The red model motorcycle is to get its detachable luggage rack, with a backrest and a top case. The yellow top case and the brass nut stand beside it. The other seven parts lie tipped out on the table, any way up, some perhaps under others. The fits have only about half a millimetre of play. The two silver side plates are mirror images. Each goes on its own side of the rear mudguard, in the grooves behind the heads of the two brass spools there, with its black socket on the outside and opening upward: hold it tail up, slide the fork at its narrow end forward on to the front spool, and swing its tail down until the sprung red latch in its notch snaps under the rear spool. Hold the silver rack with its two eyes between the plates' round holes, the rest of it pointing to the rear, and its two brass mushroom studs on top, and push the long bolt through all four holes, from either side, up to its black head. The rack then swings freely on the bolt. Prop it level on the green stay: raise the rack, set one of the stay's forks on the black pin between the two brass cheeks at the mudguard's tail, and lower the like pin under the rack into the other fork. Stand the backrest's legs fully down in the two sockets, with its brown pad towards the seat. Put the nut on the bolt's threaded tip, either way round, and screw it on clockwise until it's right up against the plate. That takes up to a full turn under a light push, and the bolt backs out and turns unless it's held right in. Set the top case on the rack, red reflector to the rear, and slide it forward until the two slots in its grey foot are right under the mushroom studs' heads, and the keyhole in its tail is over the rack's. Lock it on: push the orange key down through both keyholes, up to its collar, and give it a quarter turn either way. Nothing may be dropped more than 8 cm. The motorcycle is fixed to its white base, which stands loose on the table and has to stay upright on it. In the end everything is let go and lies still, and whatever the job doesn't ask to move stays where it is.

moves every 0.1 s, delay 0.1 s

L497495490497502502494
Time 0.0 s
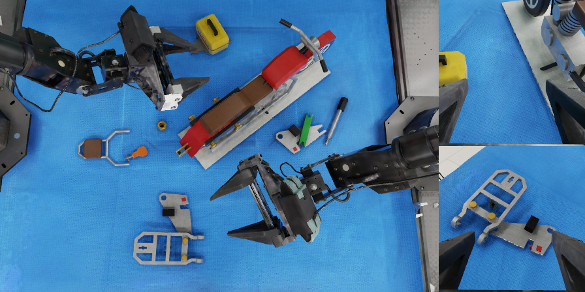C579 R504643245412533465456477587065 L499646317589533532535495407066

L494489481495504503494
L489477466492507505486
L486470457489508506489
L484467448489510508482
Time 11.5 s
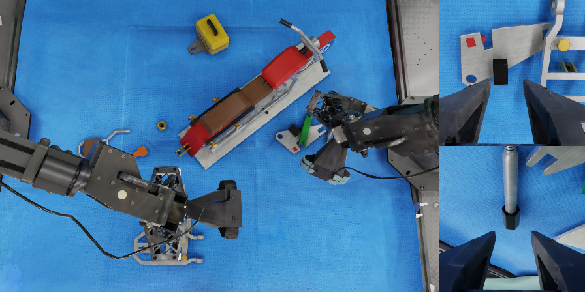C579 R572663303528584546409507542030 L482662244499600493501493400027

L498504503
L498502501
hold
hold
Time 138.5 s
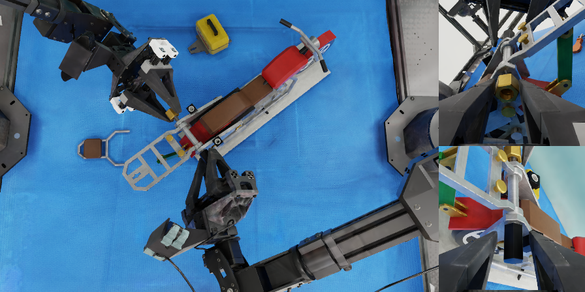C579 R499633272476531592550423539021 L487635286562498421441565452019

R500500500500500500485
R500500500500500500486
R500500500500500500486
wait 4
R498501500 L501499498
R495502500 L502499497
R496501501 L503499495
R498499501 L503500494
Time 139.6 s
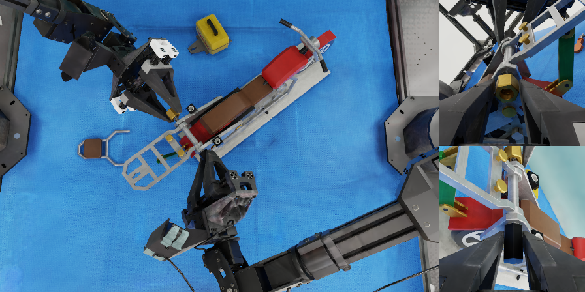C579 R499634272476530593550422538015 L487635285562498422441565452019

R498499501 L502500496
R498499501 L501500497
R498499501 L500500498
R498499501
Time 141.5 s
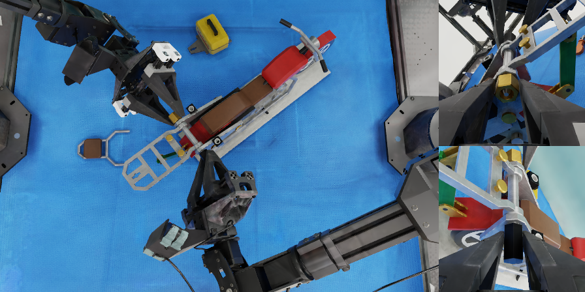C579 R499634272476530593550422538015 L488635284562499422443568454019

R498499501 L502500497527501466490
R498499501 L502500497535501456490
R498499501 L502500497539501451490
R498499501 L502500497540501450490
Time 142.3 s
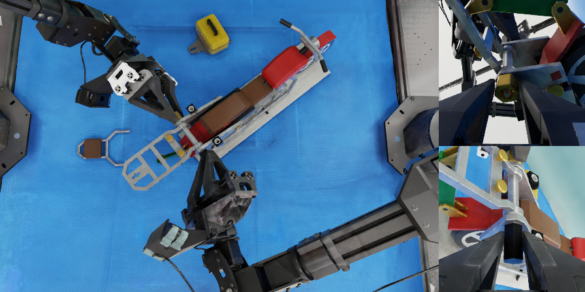C579 R499634272476530593550422538015 L489634284561503421548578541019

R498499501 L502500496539502450490
R498499501 L503500496538502450490
R498499501 L503500496539502450490
R498499501 L503500496539501449490
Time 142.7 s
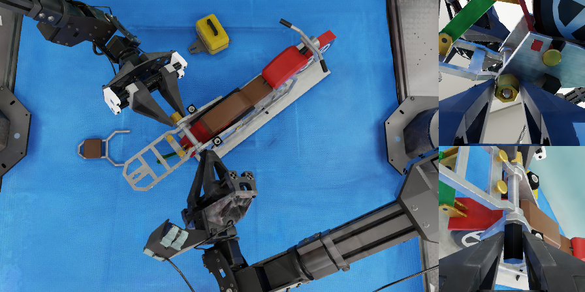C579 R499634272476530593550422538015 L489634284562505422577517562019

R498499501 L503500496539501449490
R498499501 L502499495539502449490
R498499501 L503500496539502449490
R498499501 L503499496540502448490
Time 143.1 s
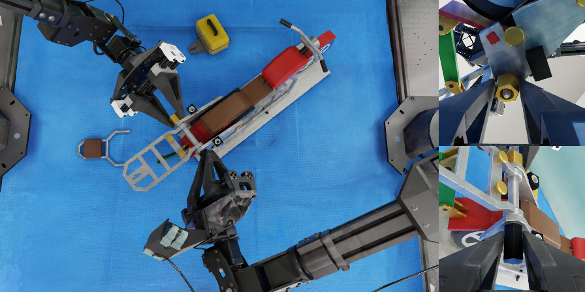C579 R499634273476530593550422538015 L489633284564504424557431544019

R498499501 L502500496540501448490
L502499497540501448490
L501500497540501448490
L501500497540501449490
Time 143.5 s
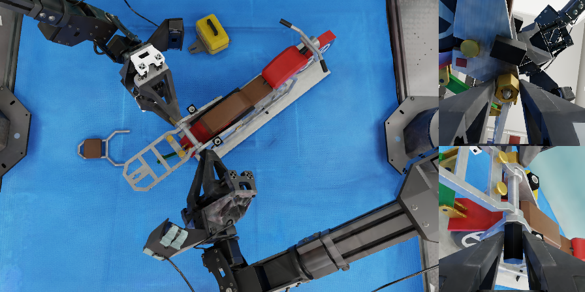C579 R499634273476530592550422538015 L488634283565502424499400497019

L501500498535501455490
L500500498530501461490
L500500498528501464490
L501500498528500465490
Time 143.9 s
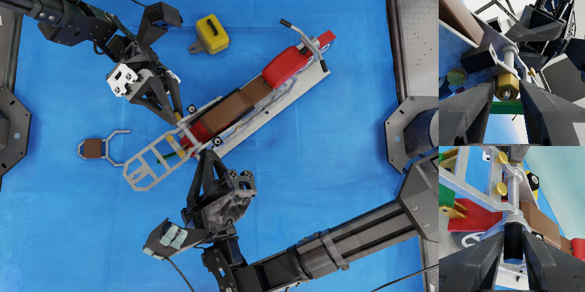C579 R499634273476530592550422538015 L488634283565500424452423459019

L500500498528500465490
L500500500500500500490
L500500500500500500490
hold
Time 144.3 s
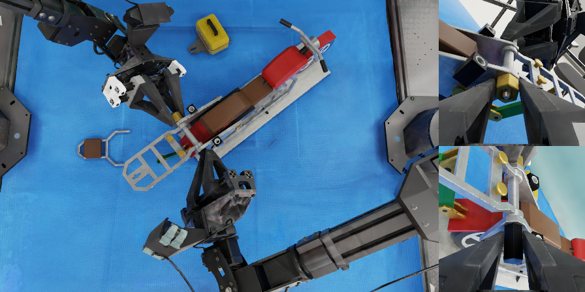C579 R499634273476530592550422538015 L488634283564499423440437450019

L500500500505500494490
L500500500502500497490
L501500500502500497490
R499499499499500501514 L501500500502500498514
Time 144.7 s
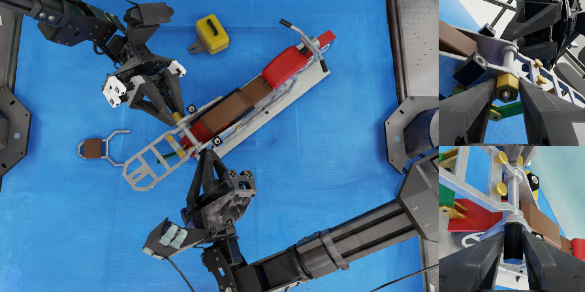C579 R499634273476530592550422538015 L488634283564499423438441449019

R499499499499500501514 L500500500502500498509
R499499500499500501511 L500500500501500498506
R500498499 L501499504
R500498497 L501499504
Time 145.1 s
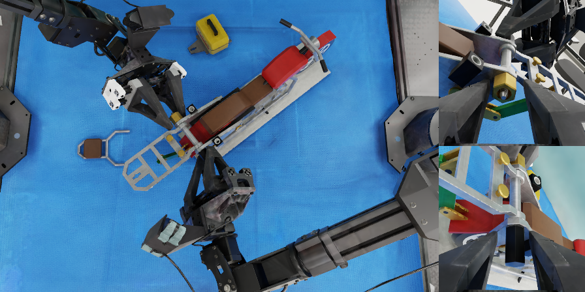C579 R499634274476531592550422539027 L488634282563500423436443448027

R500498497 L501500503
R501498498 L501500502
R501499498 L500500502
R501499498 L500500502
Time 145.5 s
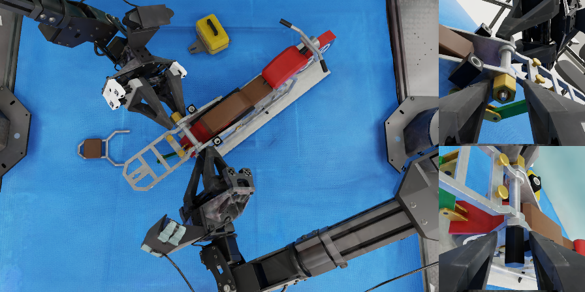C579 R499634273476531592550423539027 L488634282563499423436443448027

R502497491 L493500511
R504494483 L486500521
R506492475 L476502524508501497500
R507492470 L469503522516504494500
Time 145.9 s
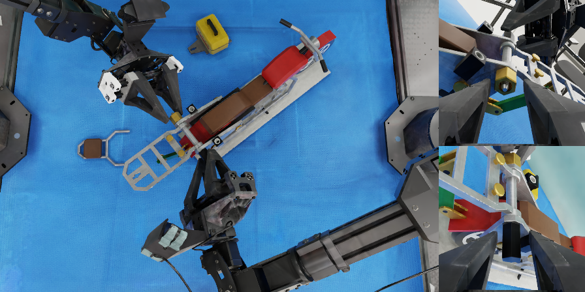C579 R500632270477530592552423538027 L484635288563500423435445447027

R506495475 L467503508525509490506
R505498481 L469503499530512487506
R503501490 L471504493533515486508
R501503495 L472505492533516486505
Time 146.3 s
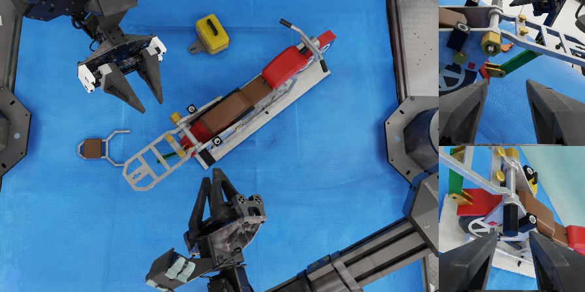C579 R501629263476531592552424539027 L475636290556515418424471442032

R500505498 L473506493532517486507
R500505498 L474505493531518486505
R500504498 L474506491530520487507
R500504499 L474507489530522487505
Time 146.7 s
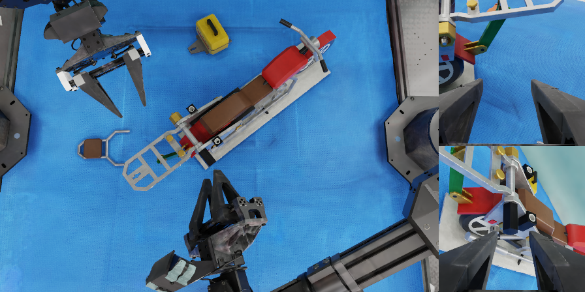C579 R501629263476531592552424539027 L465638288542541419410513459042

R500504499 L475509488528524488506
R500502499 L475510489527526489500
L476511490526527490505
L478512491526528491500
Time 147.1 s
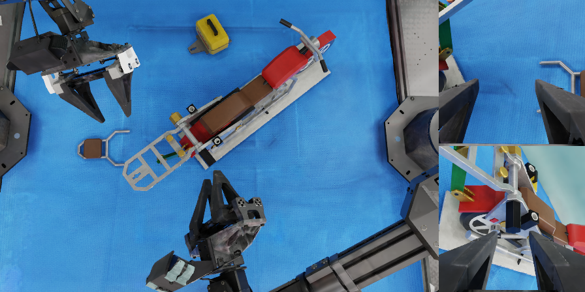C579 R501630263476530592551423538027 L457641286526562426407536497048

L480512492525529493505
L481514494524530494500
L483514495522532495500
L484515496522533497500
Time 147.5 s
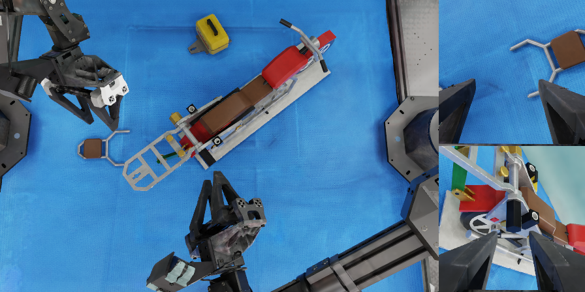C579 R501630262476530592550423539027 L451645284508580441418539542053

L487516496521533499500
L491515496521534499500
L495516496520535500500
L496517496519535502500
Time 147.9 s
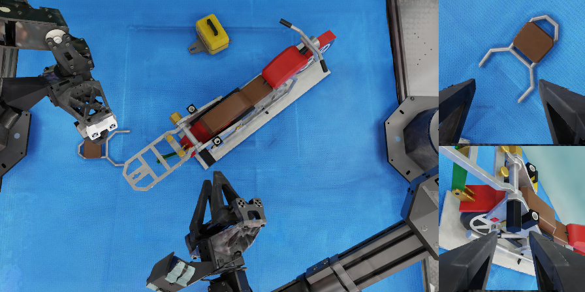C579 R501630262476531592550423539027 L446650282488592463445525580053

L497519495519536503500
L497520495518536503500
L495526495516532502500
L494532497513527502500
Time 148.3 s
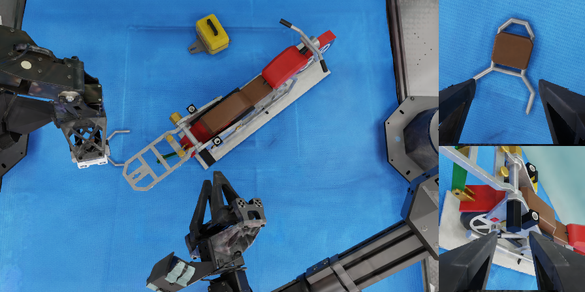C579 R501630262476531592550423539027 L444657280475596490483505598053

L493532499508516502500
L492528501504507502500
L494517502502502501500
L495510502
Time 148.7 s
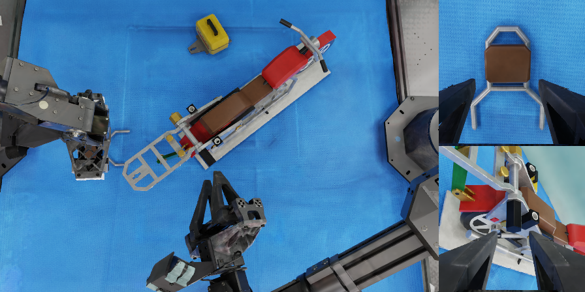C579 R501630262476531592550423539027 L443665279473596500496499600053

L496505501
L496504501
L496504501
L497504501
L497503501
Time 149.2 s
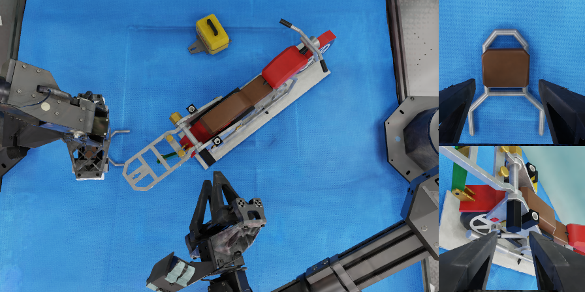C579 R501630262476531592550423539027 L443666280473596500496499600053

L498501501
hold
hold
hold
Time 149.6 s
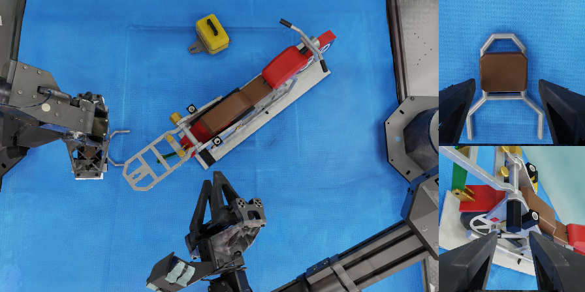C579 R501630262476531592550423539027 L442666280473596501496498600053

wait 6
L498503499499499501500
L496505499498499501500
L494507499497499502500
L496505499
L497506500
L498507500500500500500
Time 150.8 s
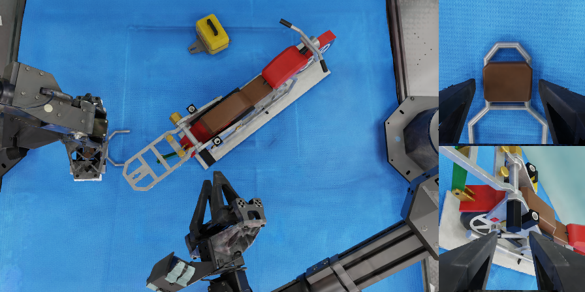C579 R501630262476531592550423539027 L440668279471596498495500600053

L498508501
L499505501
L500502501
hold
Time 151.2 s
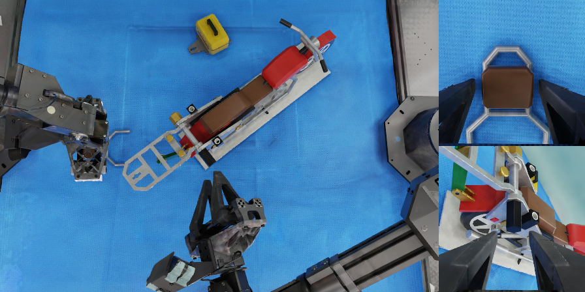C579 R501630262476531592550423539027 L440670279471596498495500600053

hold
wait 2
L499500500500501500460
L500500500500501500460
L500500500500501500460
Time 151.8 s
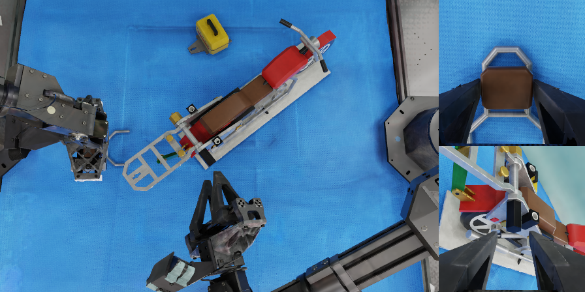C579 R501630262476531592550423539027 L440670279471596499496500600041

L500500500500501500460
L500500500500500500460
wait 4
R504492496503496497500 L500489500
R509484493506493495500 L500478500
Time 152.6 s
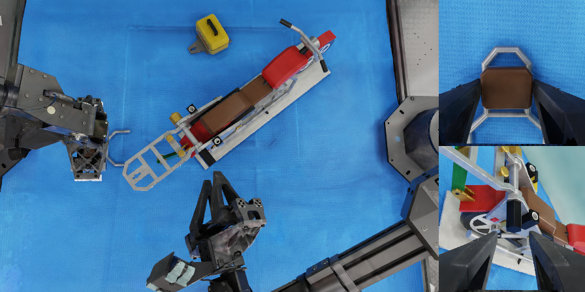C579 R501630262476530592549422538027 L439670279470595499496500600041

R517469486510488492500 L506461498498494496490
R522456483512485491500 L514449497496488492490
R527448480514483491500 L524446496493478486490
R528445479515482491500 L530449495489470483490
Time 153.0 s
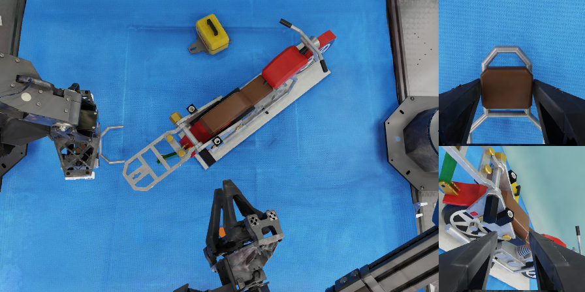C579 R506620257465523591535413535027 L440658278474596494488503599041

R529448478509483488500 L535450494486466482490
R528452478503485485500 L538449493485465482490
R523465481491490481500 L540447492482466484490
R517479483482493477500 L543445491480467485490
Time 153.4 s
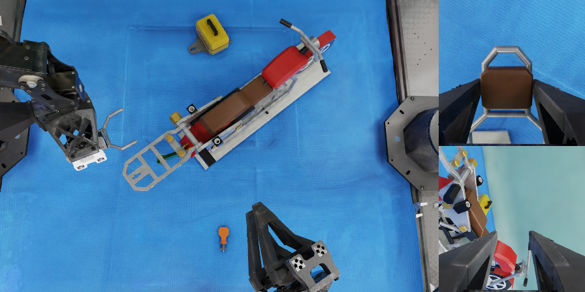C579 R516602247451525583508406533027 L452641275502596471450526583041

R509492485474495476500 L547444488477467488490
R504498486471496477500 L549444486475468490490
R501501487470496478500 L553447482472471494490
R499503491470496478500 L557451479470473497490
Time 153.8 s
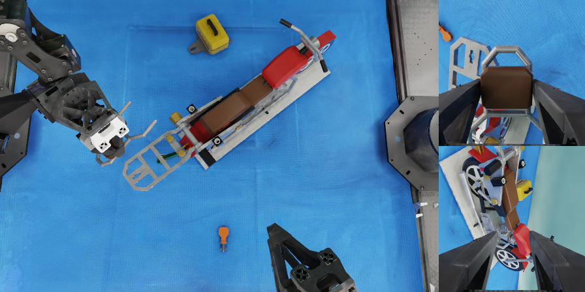C579 R519602240459562567478422559027 L467624270525583450428551548041

R499501493475496483500 L560460475468476503490
R499500494480496488500 L562466472466478506490
R499498496488497494500 L563477468467481510490
R499497499493499498500 L563485464467484513490
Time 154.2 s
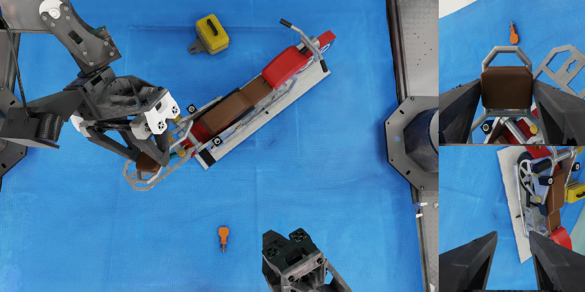C579 R518604238469582549462443573027 L486615261535563431415553505041

R499496501496500500500 L563490461468487514490
R499496502 L562492460469488514490
R498495502 L557491464472490512490
R498495503 L551490468475491510490
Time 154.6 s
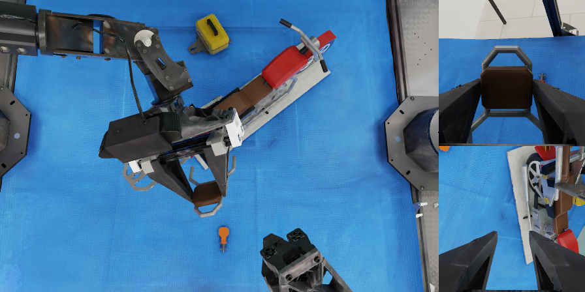C579 R519604237470583547462445574027 L506617248535543417408530476041

R498497503 L539488476481493507490
R499498501 L529487482486495504490
L518484490492497500490
L511483495496498498490
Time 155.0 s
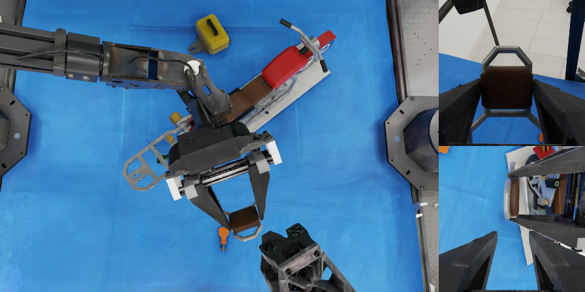C579 R518603238470583546463445575027 L515618241537532413407516467041

L506483498498499497490
L505484498498499497490
L505483498498499496490
L505483498498499496490
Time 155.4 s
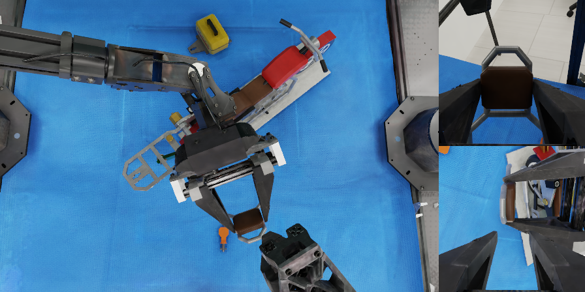C579 R518603238469584546463445575027 L516617241538531413407516466041

L503487499499500497490
L501490499
L501493499
L500494499
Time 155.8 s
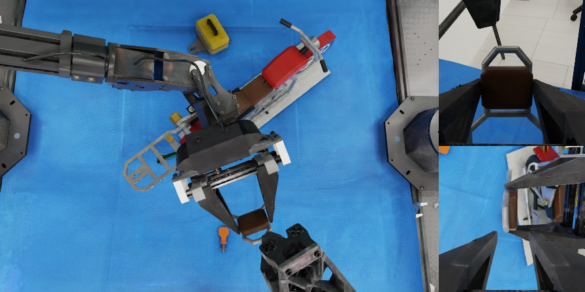C579 R518603238469584546463445575027 L517615241538530413408517465041

L500495500
L499497500
L499497500
hold
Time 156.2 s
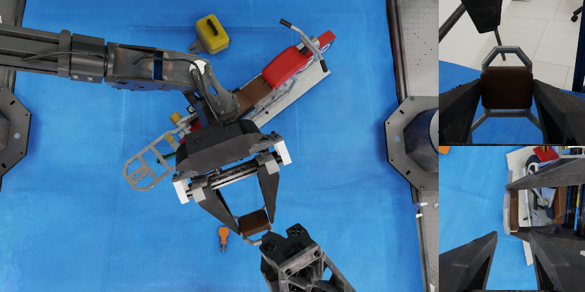C579 R518603238469584546462445575027 L517614240539530413408518465041

hold
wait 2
R497510505501500500500
R495519507503500499500
R495523511504501499500
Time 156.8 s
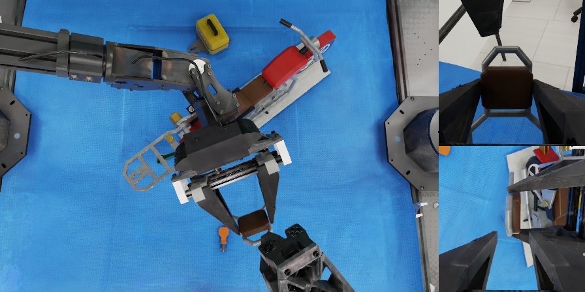C579 R517604238469583546462445574027 L517614240538530413408518466041

R496518509503502499500
R496517508
R497518508
R497519509
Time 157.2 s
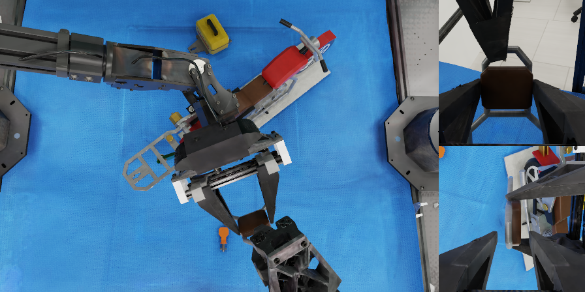C579 R516608240469583547463444574027 L517614240538530413408518466041

R497516508
R497515508
R498513507
R497513507
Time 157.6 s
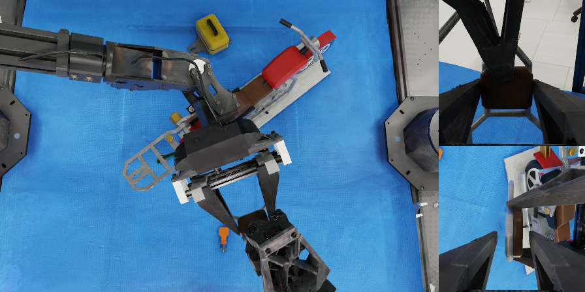C579 R515611242469583547463444574027 L517614240538530413408518466041

R496512507500500499500
R497510506
R498508505
R500506504
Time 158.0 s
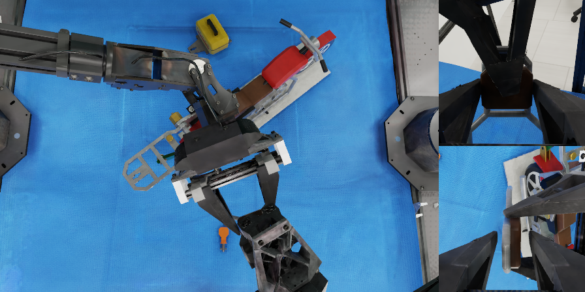C579 R514613243469583546463445574027 L517614240538530413408518466041

R501506503
R501506502
R502506502
R501505502
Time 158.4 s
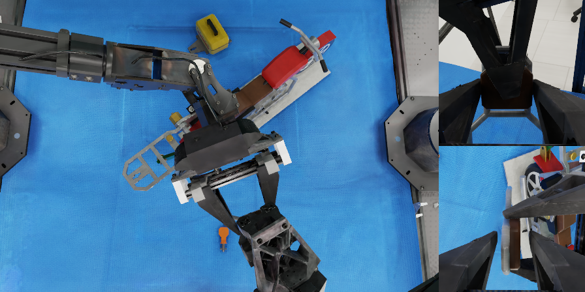C579 R514613244469583546462445574027 L517614240538530413408518466041

R501503501
R500502501
hold
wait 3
R499501500500500500473
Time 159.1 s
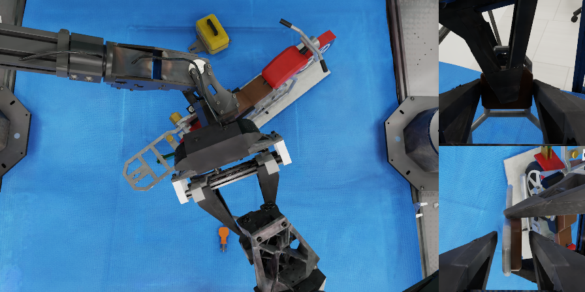C579 R514614244469583547462444574027 L517614240538530413408518466041

R499501500500500500473
R499501500500500500486
R500501499500500500491
R500501499500500500491
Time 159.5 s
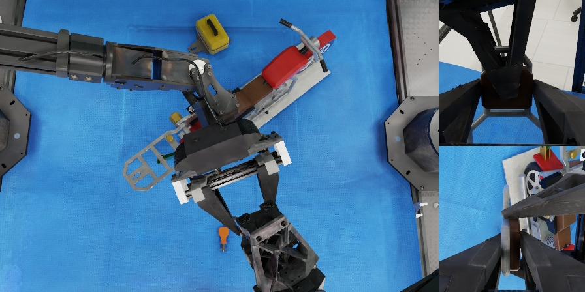C579 R514614244469583547463444574010 L517614240538530413408518466042

R500501499500500500491
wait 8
L500499500500500500515
L500500500500500500515
L500500500500500500513
hold
hold
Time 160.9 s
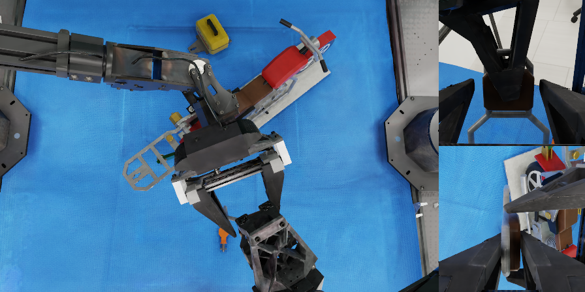C579 R514615244470583547462444574010 L517614240538530413408518466055

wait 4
L496497511
L492494521
L488493538502498502500
L485497552504497503500
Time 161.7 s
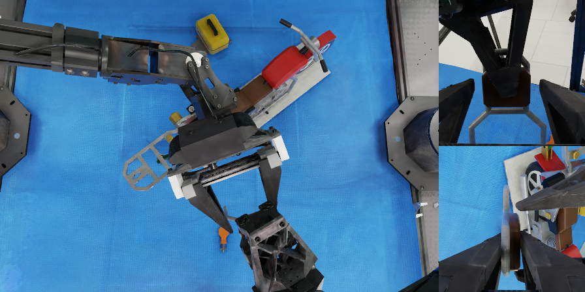C579 R514615244470583547462444574010 L515612245538530412408519467055

R496497510497509502491 L487511560510496506500
R491495520494518503491 L490523563515496509500
R485492531490528505491 L491532564519495512500
R480493539489534506491 L493531564520495512500
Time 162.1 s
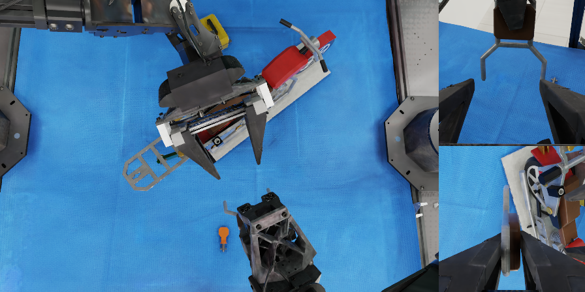C579 R512613249475585547478448583010 L510617265538547420407516465055

R478493541489536507491 L495531565521495512500
R479493540489536507491 L495532566521495512500
R479493538488536507491 L495535566521495513500
R479493539489536508491 L495536567521494514500
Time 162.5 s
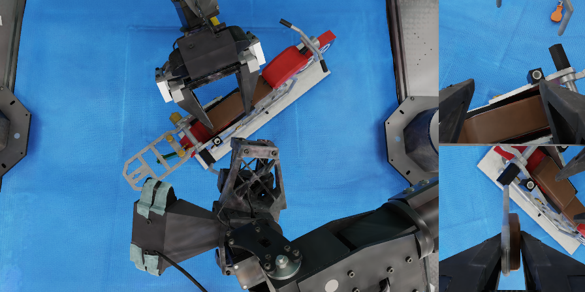C579 R507611262486588544517458589010 L508625284535567435408513464055

R478493539489536508491 L494536566521494515500
R478493539489536509491 L494536566521494515500
R479498539489535509491 L494535567522494515500
R480502539490533509491 L493535568522494515500
